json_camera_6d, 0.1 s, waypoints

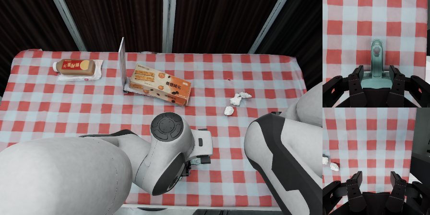R 297 106 685, -1 40 92, -1 92 -40, 55. L 84 166 798, 22 39 89, 2 92 -40, 50. Camera 872, 1 -40 -92
{"right": {"position": [0.297, 0.106, 0.685], "rotation": [1.000, 0.010, 0.005, -0.007, 0.919, -0.395], "gripper": 0.055}, "left": {"position": [0.084, 0.166, 0.798], "rotation": [0.976, -0.103, -0.194, 0.016, 0.915, -0.403], "gripper": 0.050}}

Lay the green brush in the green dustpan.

{"right": {"position": [0.297, 0.106, 0.685], "rotation": [1.000, 0.007, 0.006, -0.004, 0.917, -0.399], "gripper": 0.055}, "left": {"position": [0.053, 0.138, 0.754], "rotation": [0.976, -0.107, -0.192, 0.021, 0.916, -0.401], "gripper": 0.050}}
